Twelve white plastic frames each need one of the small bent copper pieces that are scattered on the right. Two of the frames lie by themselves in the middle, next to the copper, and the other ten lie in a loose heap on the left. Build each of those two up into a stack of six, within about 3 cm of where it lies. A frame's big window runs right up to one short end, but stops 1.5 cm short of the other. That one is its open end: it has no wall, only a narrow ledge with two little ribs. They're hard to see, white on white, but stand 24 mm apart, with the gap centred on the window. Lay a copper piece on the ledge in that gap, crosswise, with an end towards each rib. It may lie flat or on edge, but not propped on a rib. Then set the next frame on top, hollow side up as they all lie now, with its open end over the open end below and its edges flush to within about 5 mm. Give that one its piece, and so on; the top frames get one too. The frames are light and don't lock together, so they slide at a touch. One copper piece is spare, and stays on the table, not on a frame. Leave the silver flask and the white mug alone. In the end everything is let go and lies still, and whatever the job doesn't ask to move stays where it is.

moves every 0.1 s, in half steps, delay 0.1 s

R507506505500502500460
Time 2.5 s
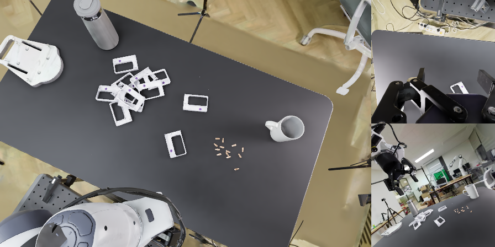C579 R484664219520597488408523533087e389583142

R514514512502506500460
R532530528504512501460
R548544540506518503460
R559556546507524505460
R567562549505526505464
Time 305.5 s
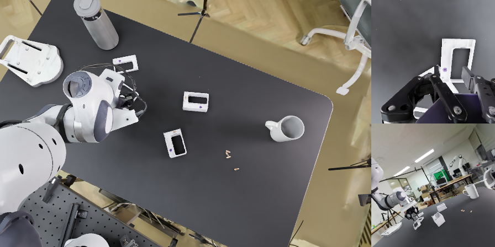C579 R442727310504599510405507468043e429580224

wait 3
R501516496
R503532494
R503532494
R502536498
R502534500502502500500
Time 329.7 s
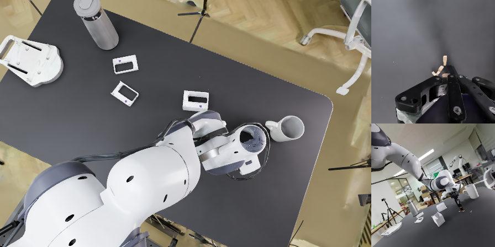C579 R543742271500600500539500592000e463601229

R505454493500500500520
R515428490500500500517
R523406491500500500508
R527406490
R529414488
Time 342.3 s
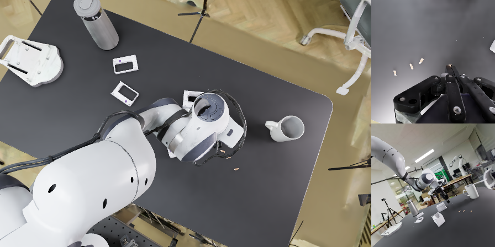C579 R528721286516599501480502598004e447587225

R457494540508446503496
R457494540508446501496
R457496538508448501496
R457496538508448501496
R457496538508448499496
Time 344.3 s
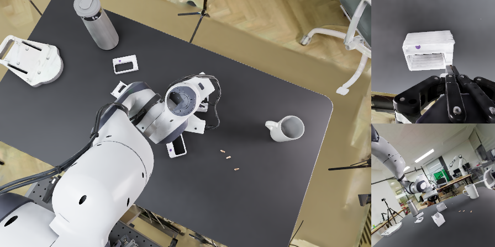C579 R502719321504593536401498516004e455588221

R494524513503488495496
R499528506502492498496
R501526504
R503526504
R503524504
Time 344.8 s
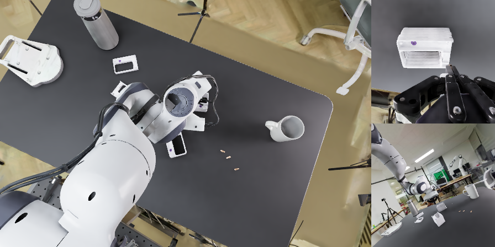C579 R501722322503593537401499511004e457590222

R501524504
R501522504
R501522504
R501520504
R503518504
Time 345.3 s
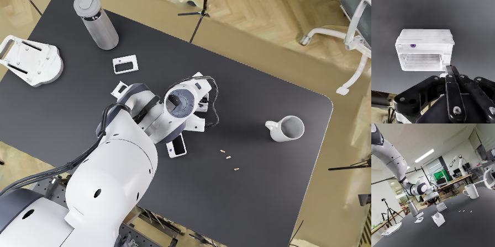C579 R501723322503593537401499511004e458591222

R503518504
R501516504
R500514502
R500514502
R500514502
R500512502
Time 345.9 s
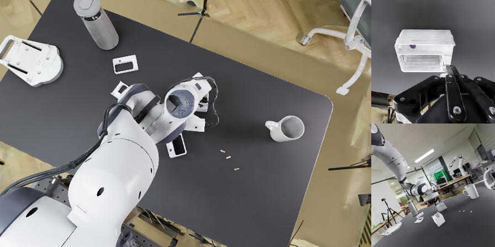C579 R502725322503593537401499511004e459592223

R500508502
R500504502
hold
hold
hold
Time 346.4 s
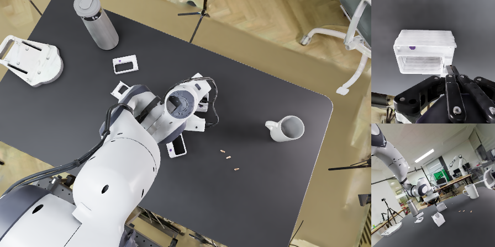C579 R502726323503593537400499510004e459593223

R500498500500500500514
R500500498500500500509
R500500498500500500508
hold
hold
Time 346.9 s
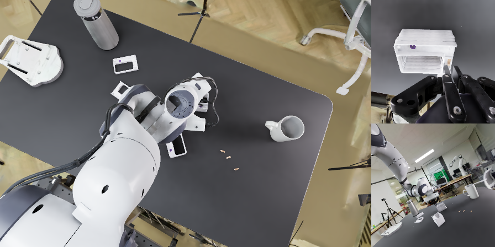C579 R502726323503593538400500510013e459593223

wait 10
R500492498
R500484498
R498464498498498498530
R496446499496494499530
R465436499491482493527
R435436497485472492518
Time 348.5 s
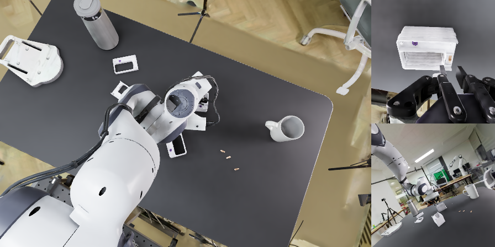C579 R502722324504593538400501507033e457591223

R432450493485474492510
R416466489483470492500
R411480484483468490500
R425488482483472490500
R421490483483470490500
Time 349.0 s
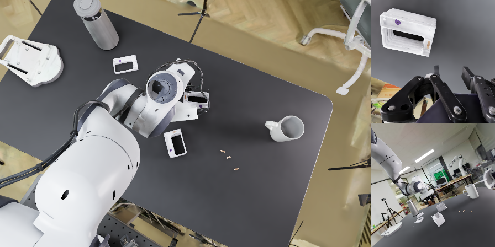C579 R487717326502595532401506487043e451586222

R419490481480468489500
R431488481483472490500
R425486482483470490500
R421486483481468491500
R435486483483472490500
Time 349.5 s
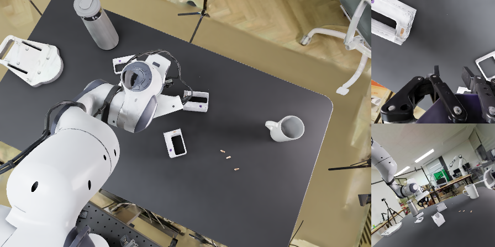C579 R473718326501597524406509467043e445584223

R427486486483470492500
R423486484483466492500
R433486485485470492500
R425488486483468492500
R417490487483466492500
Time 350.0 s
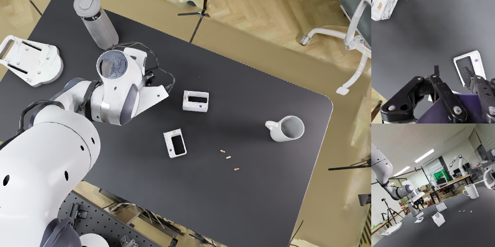C579 R459718326500599517415509448043e440583224

R430490487485470494500
R430504491485468494500
R436514493483468496500
R445520495483470496500
R454530500486474498500
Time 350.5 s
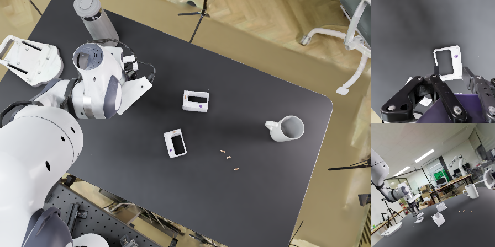C579 R445720324500600509428506430043e437584226

R466534505488478498500
R477536507490482497500
R483532508490484499500
R487526508492488499500
R491518509492490499500
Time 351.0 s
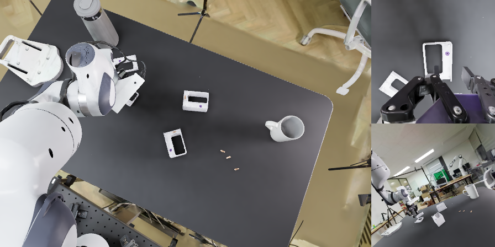C579 R439726323499600505438503422043e437586230

R493514507494492499500
R491512507494492497500
R491514507494492497500
R489514508492492497500
R493510507494494499500
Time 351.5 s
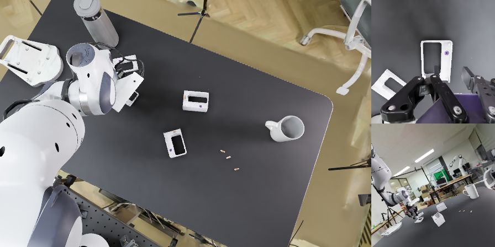C579 R438728324499600503442502419043e438588232

R497506506494498499500
R501502506
R501500506
R501498506
R501498504
